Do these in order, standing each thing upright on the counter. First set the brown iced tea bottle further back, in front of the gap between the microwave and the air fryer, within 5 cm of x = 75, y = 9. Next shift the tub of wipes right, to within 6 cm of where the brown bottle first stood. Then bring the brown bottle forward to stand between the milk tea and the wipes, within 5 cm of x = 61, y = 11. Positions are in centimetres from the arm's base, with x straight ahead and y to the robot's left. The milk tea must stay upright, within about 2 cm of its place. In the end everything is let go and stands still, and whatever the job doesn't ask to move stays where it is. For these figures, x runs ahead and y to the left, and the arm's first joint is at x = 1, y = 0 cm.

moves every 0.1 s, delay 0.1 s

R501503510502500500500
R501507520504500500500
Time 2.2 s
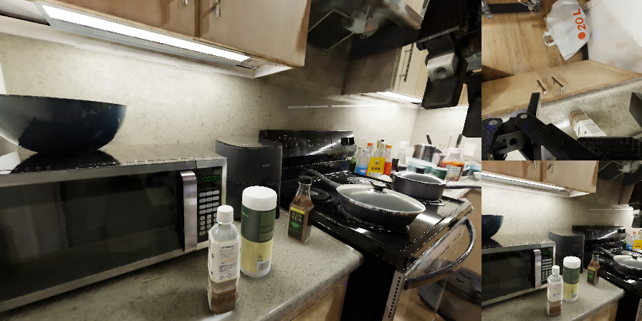C511 R551498296481596480411474463088e640438216

R502512535506500500500
R504516545508500500500
R505518550508500499500
R505518552509500499500
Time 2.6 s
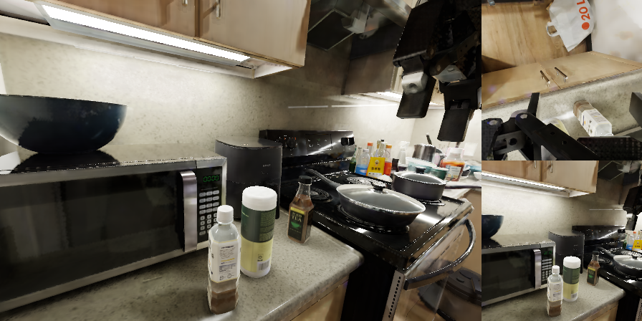C511 R551501305480597486410476463088e638437219

R504518552509499499500
R504517552510499499500
R504512539507499499500
R504511539507499499500
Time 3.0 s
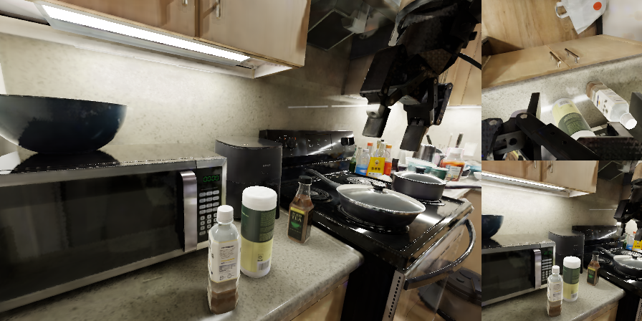C511 R552507319480598494410480462088e634435224

R504511542508499499500
R504512549510499499500
R504509539508499499500
R504510540507499499500
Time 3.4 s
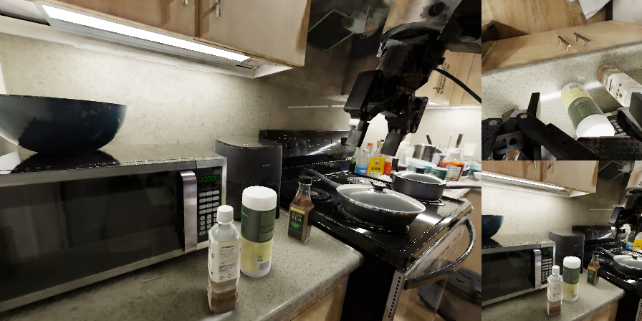C511 R553510328481598500410482461088e631434228

R503510543508499499500
R504511550509499499500
R503508540507499499500
R503510541507499499500
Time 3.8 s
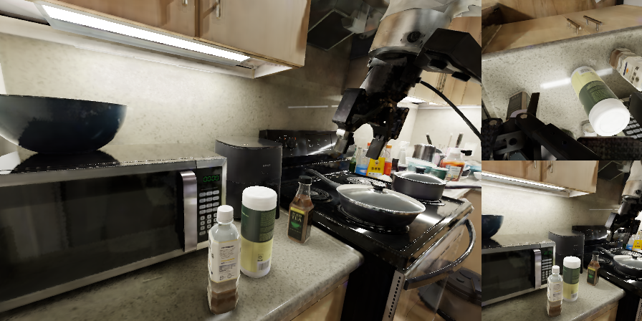C511 R554514339481598507409485460088e628433232

R503510545508499499500
R503511550509499499500
R503508540507499499500
R503510542507499499500
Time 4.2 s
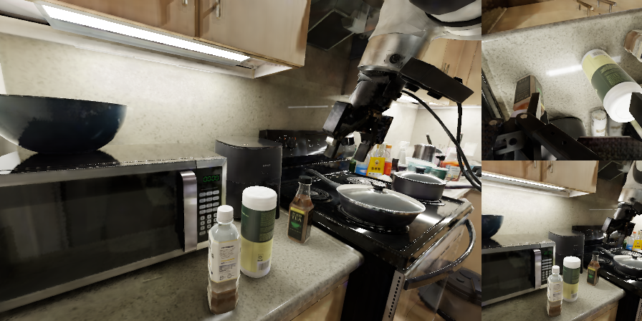C511 R554517350481597514409488460088e625432238

R503510545508498499500
R503511551509499498500
R503509541507499498500
R503510542507499498500
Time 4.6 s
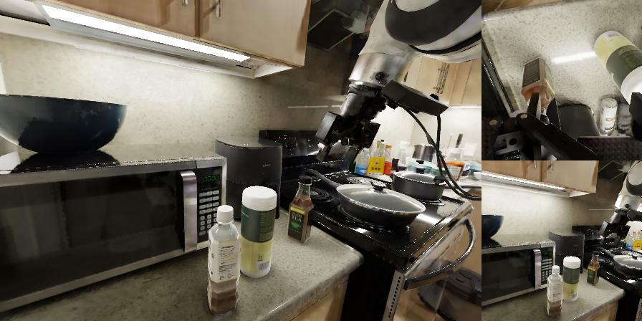C511 R555522362481596521409491460088e622432245

R502510545508498499500
R503511551509499499500
R503509541507499499500
R503509540507499498500
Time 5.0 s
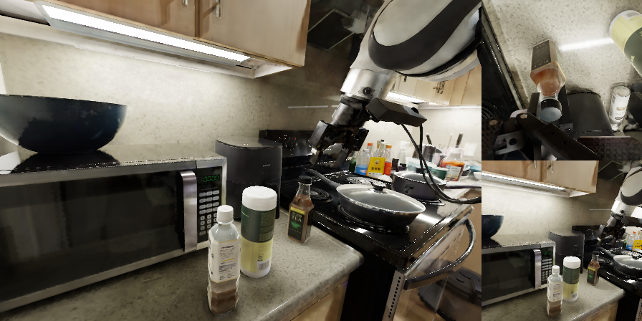C511 R555525373481594527409494459088e618433252

R502508539507498498500
R502507538507498499500
R502506535507499499500
R503505531506499499500
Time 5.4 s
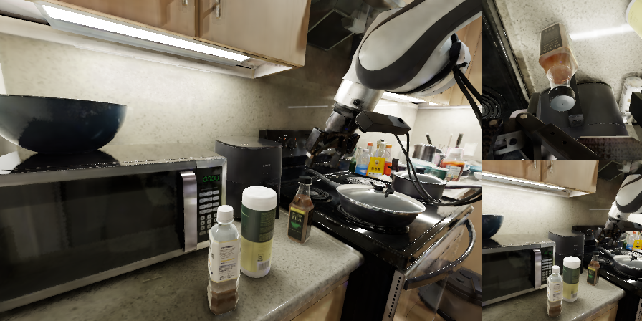C511 R556528380482593532409496459088e616434258

R502503523504499498500
R502501520504499498500
R502500518504499499500
R502500518504499499500
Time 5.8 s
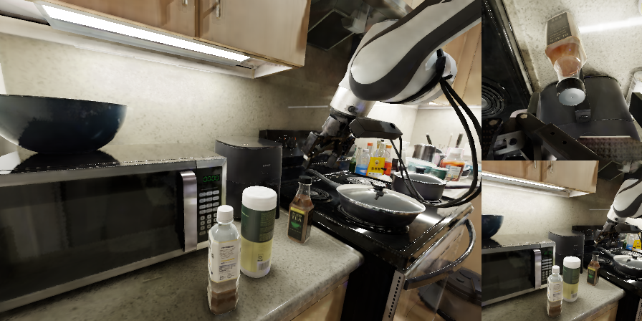C511 R556530386482592535409498459088e614435262

R503500518504499499500
R503501518504499499500
R503501518503499499500
R503500515503499499500
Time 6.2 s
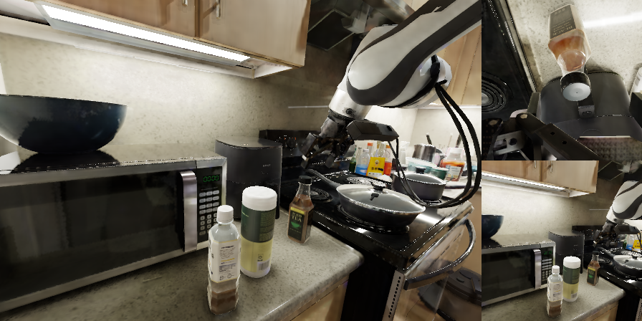C511 R556531389482591537409498459088e614435264

R502499513503498499500
R502498510502498499500
R502498508502498498500
R502497508
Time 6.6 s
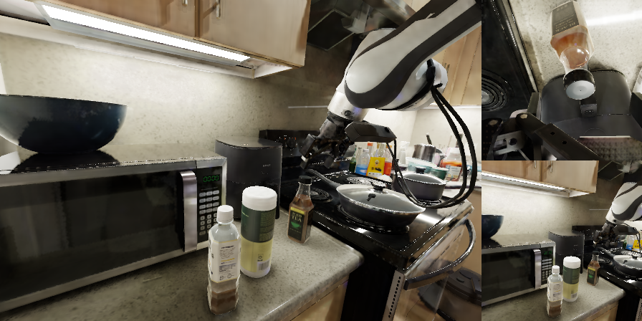C511 R556531390482591537409499459088e613435265

R502497507
R502498506
R502499504
R501500502
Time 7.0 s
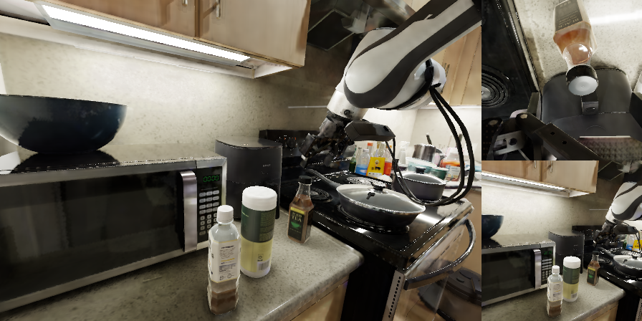C511 R556530392483591538409500458088e613436265

hold
hold
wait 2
R496509502
R492519505
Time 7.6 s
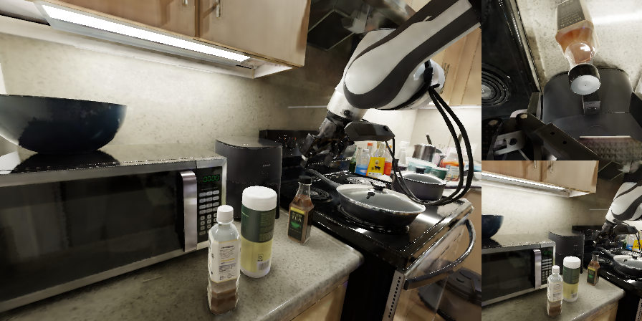C511 R557531392483591538409501458088e613436266

R490526507
R489528507
R488525507
R489519506
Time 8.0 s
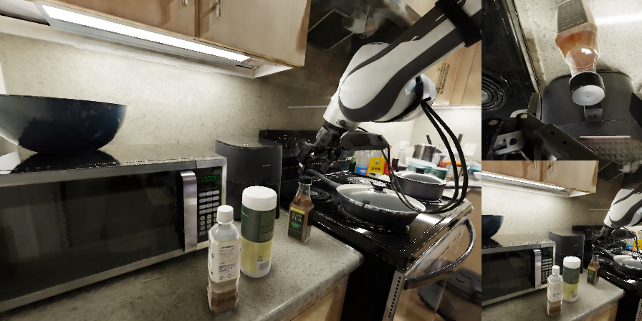C511 R555537394483591538410501457088e611437270

R491511504
R492508503
R493506503
R493507502
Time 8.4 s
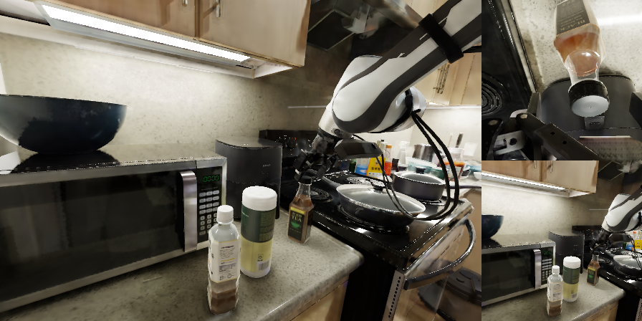C511 R554542396483591538410501457088e609439273

R493508502
R493509502
R494508502
R494505501
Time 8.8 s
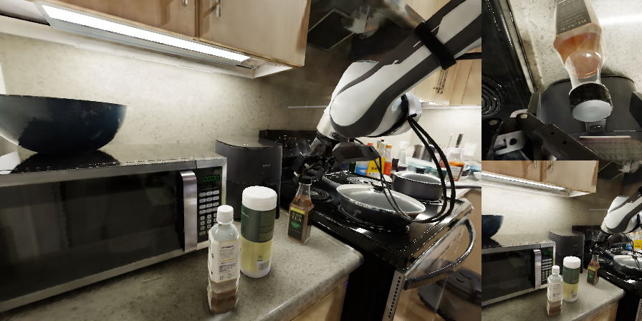C511 R553544397483591538410501457088e609440275

R495503500
R495501499
R495500499
R495499499
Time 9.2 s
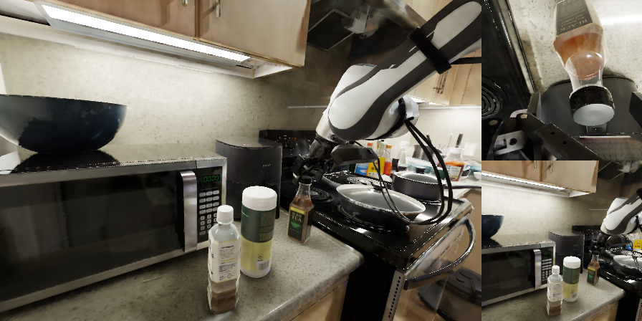C511 R553545397483591538410501457088e608440276

R495499498
R496500498
R497500498
hold
hold
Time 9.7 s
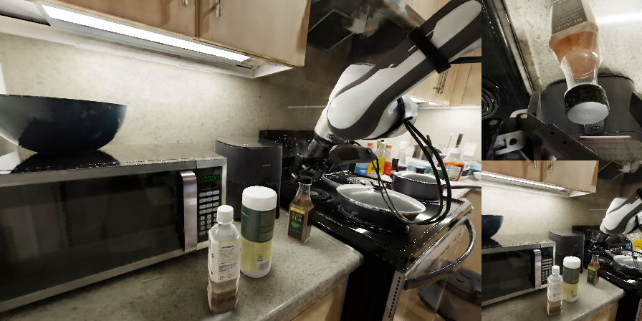C511 R552545397483591538409501458088e608440276

hold
hold
R501500500500500500460
R501500500500500500460
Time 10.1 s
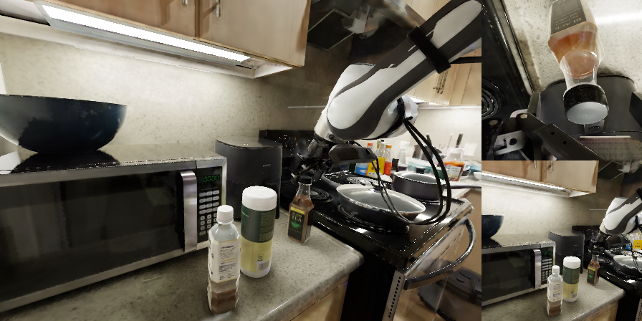C511 R552545397483591538409501458086e608440276

R501500500500500500460
R501500500500500500460
R501500500500500500460
R501500500500500500460
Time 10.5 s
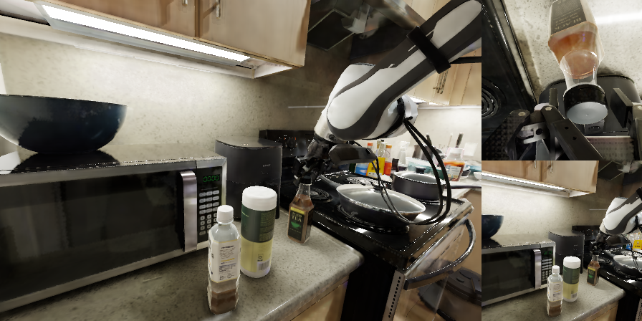C511 R552545397483591538409501458047e608440276

R501500500500500500460
R501501500500500500460
R501501500500500500460
R501501500500500500460
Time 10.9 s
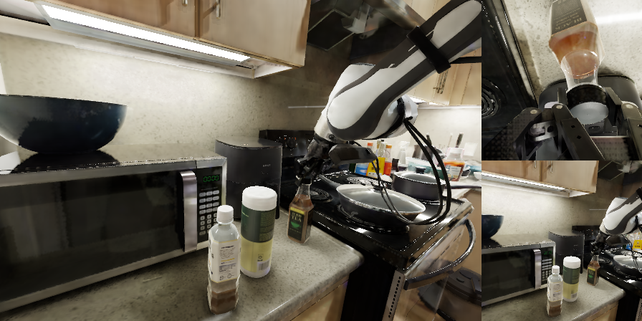C511 R552545397483591538409501458041e608440276

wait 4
R501495500
R501489500
R500484500
R500479500
R500479500
R500479500
R500479500
R501479499
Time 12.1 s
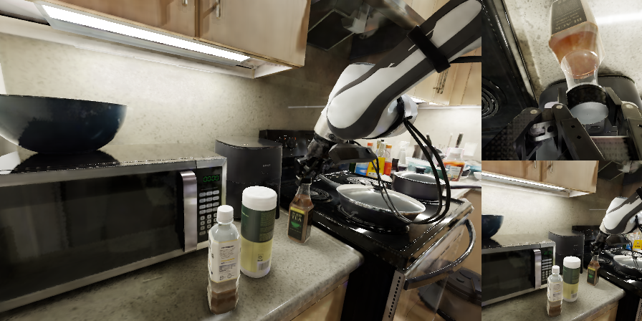C511 R552544397483591538409501458041e608440275

R501481499
R501487498
R501494498
hold
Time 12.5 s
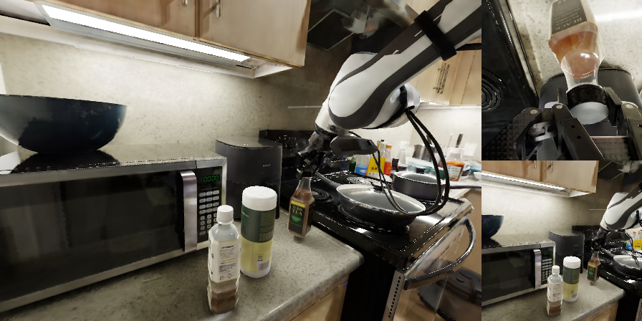C511 R552539397483591539409501458041e609439274

R500504499
R500505500
R500504500
R499504500
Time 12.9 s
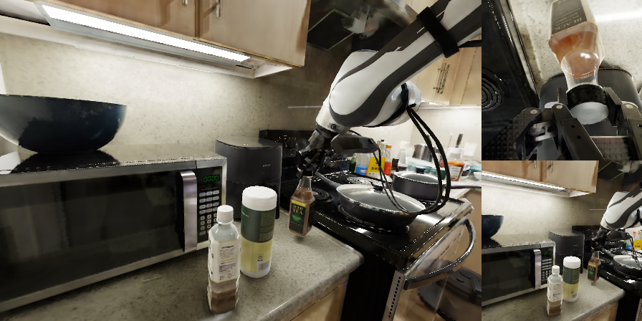C511 R552539396483591538409501458041e609439273

R499503501
R499502502
R499501502
R499500502
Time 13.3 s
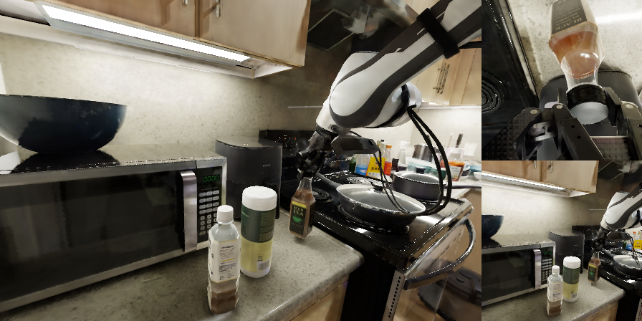C511 R552540396483591538409501458041e609439273

R499500502
R499500502
R498500502
R489499499501498501490
R479499495501497501490
R465500491500495501490
R455500488500494500490
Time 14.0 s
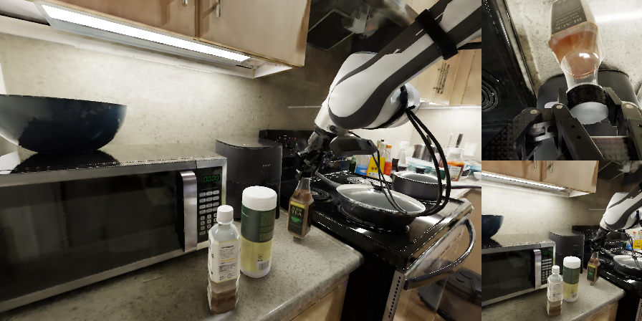C511 R550540396482591538410501457041e609439274

R452499489500494500490
R450499495500494500490
R451499500500495500490
R452500504500495500490
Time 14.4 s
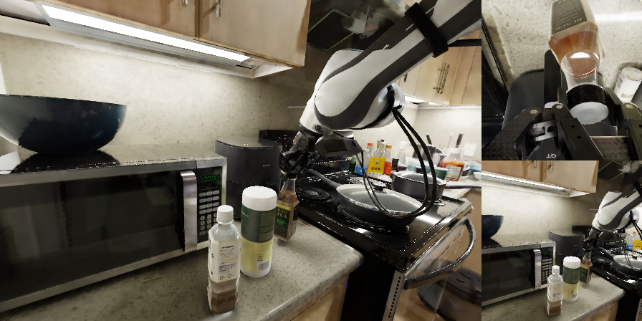C511 R535539391478590537414500449041e605441275

R453500510499495499490
R456501513499496499490
R461501515498496498490
R471501513498498498490
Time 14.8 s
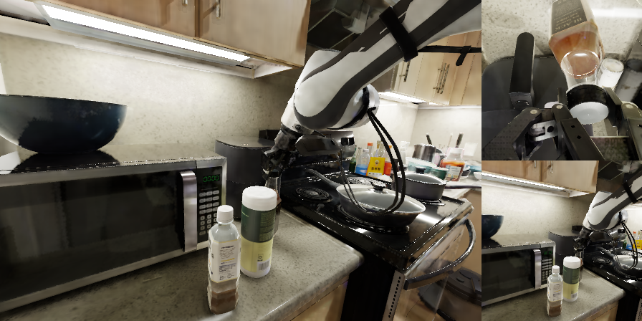C511 R522539393475590536417500444041e601444279

R477505511498498498490
R482507509
R484508507
R486508505499498498490
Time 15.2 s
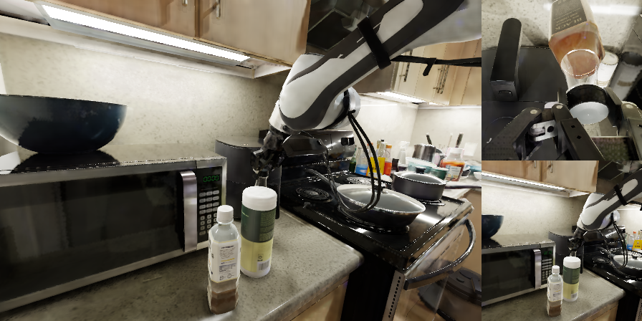C511 R517541396474590536418500442041e598447283

R488506504
R492506502
R494507501
R496508500
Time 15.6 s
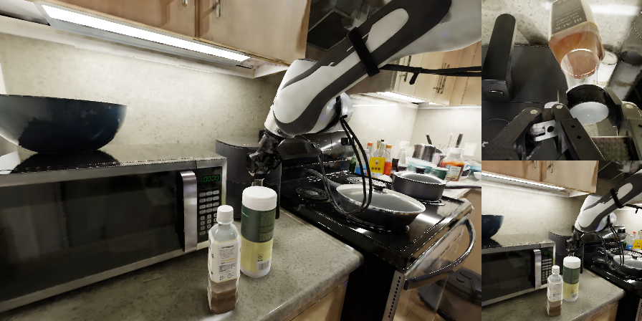C511 R514543397474590535419500442041e596449285

R497509500
R496507500
R496504501
R496504501
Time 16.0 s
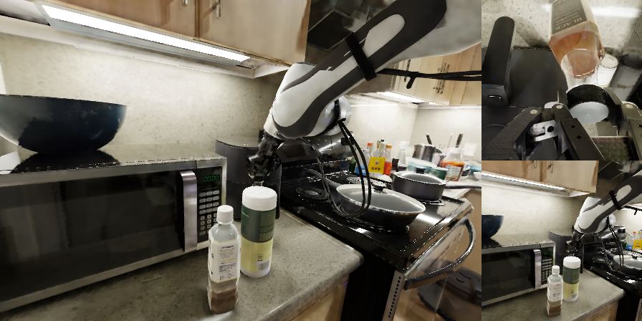C511 R514545397475590535419500441041e596449285

R497504501
R497504500
R497504500
R497503500
R498503500
R499503500
R500504499
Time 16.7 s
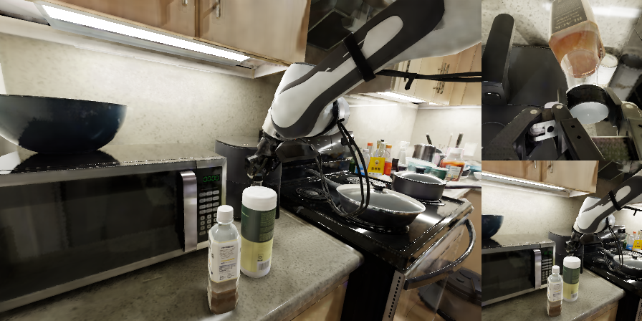C511 R513545397475590535420501440041e596450286

R500504499
R501503499
R501503498
R501503498
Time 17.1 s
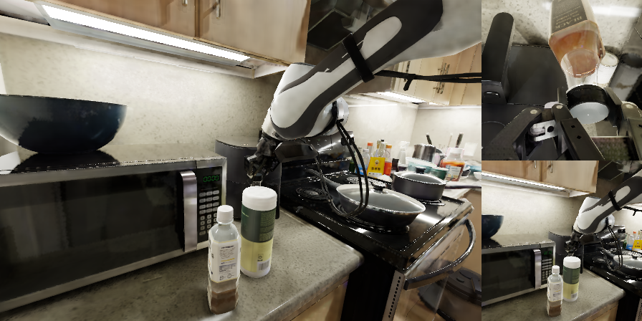C511 R513545398475590535419501441041e595450286

R501503498
R501503498
R501503498
R501503498
R501503498
R501503498
R501503498
R501503498
R501503498499500499540
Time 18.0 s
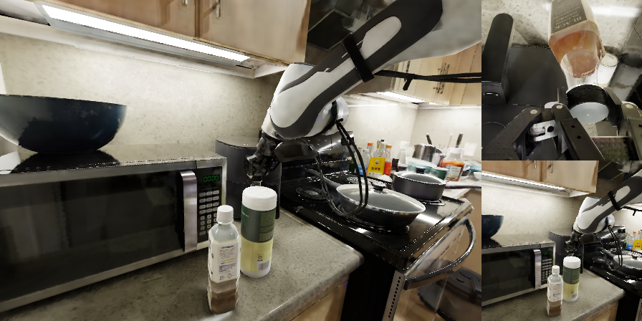C511 R513545398475590535419500441041e595450286

R501503498499500499540
R501503499499500500540
R500500501500500500540
R501495503501500501531
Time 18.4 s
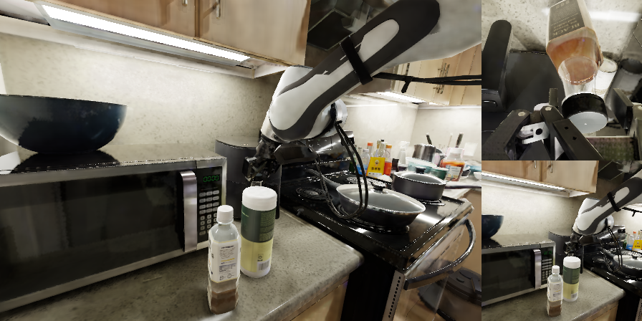C511 R513547396476591533419500441061e595450286

R501492503501500501522
R500492503501500501513
R501494501
R501496500
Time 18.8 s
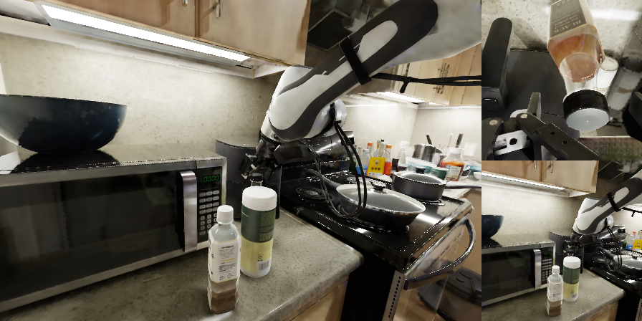C511 R513546397476591534419500441088e595451287

R502498499
R502498498
R502499498
R502499498
R502500498
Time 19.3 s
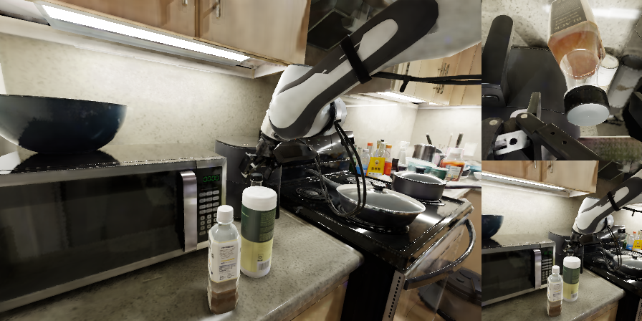C511 R513546398476591534419500441088e595450286

R501500497
R505492492
R508483486
R514471474
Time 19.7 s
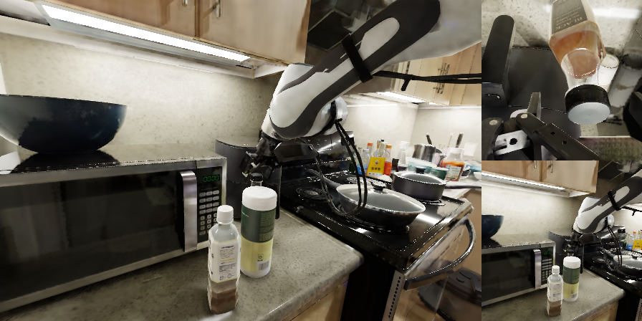C511 R513545398476591535419500441088e596450285

R519462463
R519469451499497500500
R516479444499496500500
R514490440499495500500
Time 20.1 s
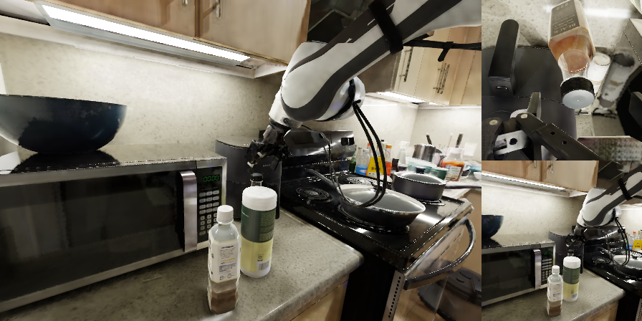C511 R517535390475590535419501441088e600443278

R510498455499496500500
R508501458500496500500
R505502458500496501500
R503502454501495501500
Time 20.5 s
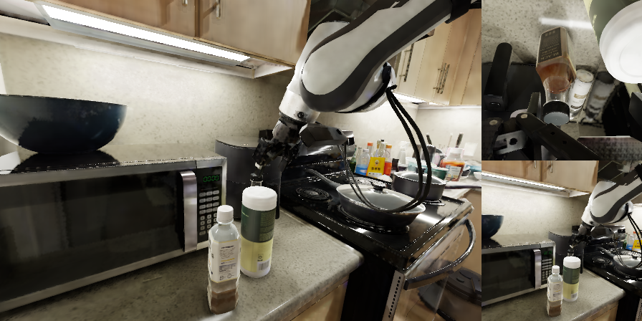C511 R521534376475591532422501438088e606438268

R501500463501496502500
R501499463501495502500
R501498466501496502500
R501498467502496502500
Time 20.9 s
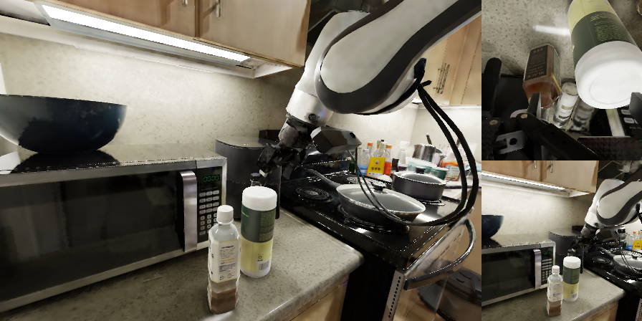C511 R522535363474592531424501435088e609435260

R500498470502496502500
R499498475502497502500
R498497483502497502500
R497496487501498502500
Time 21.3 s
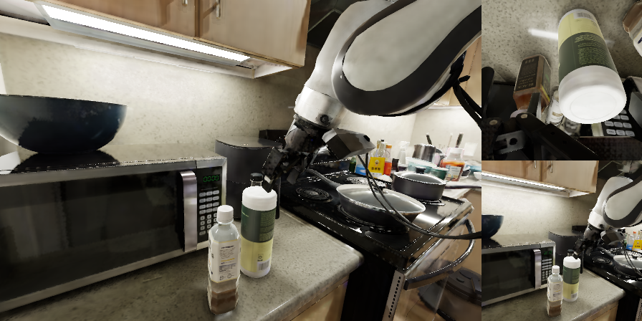C511 R523536355474592530426501433088e612434255

R496496489501498503500
R495497489501498503500
R495497489501498502500
R495497489502498502500
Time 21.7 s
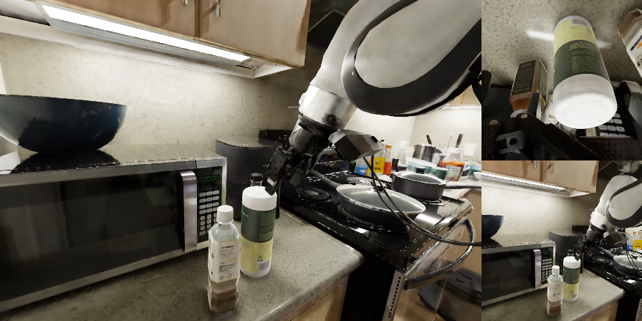C511 R524536353473592530427501432088e613433253

R495496490502498502500
R495496492502498502500
R494496495501499502500
R494496498
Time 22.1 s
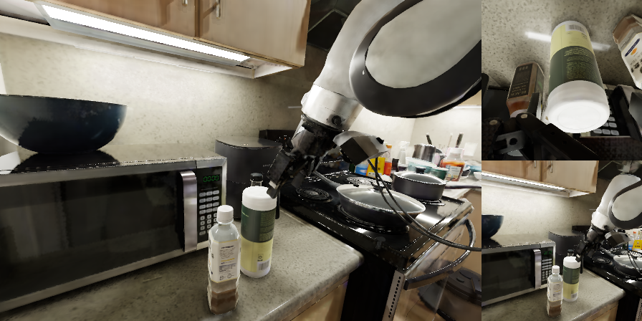C511 R524536350473592530427501431088e614433251

R493496499
R493496500
R493496500
R494496500
R495497500
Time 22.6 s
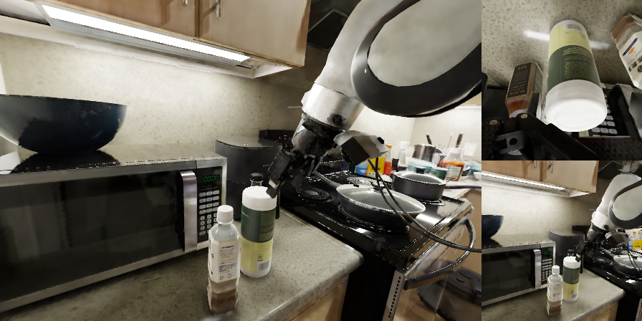C511 R523535349472591530427500431088e614433251

R497498500
hold
hold
hold
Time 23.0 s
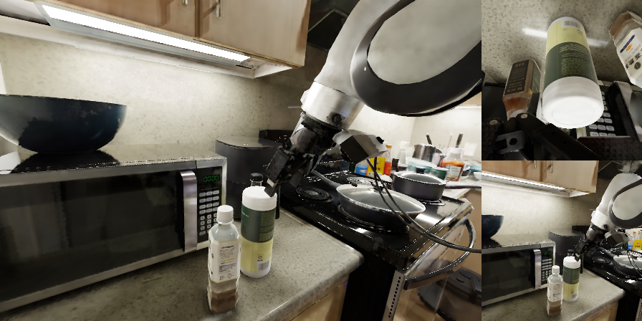C511 R523535349471591530428500431088e614433251

hold
R497509506
R493517510
R489527517
R485534522
R486529520
R484526523
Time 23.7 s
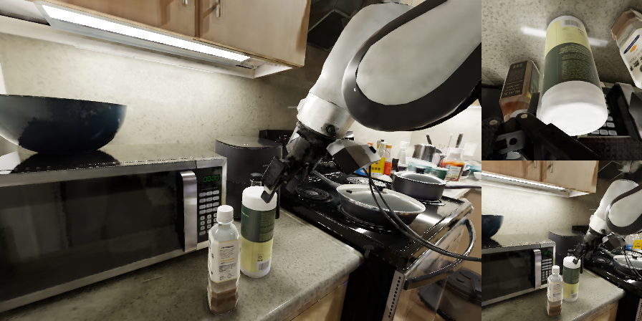C511 R520541351470591530428499431088e611434255

R484521524
R487516522
R487514521
R488513521
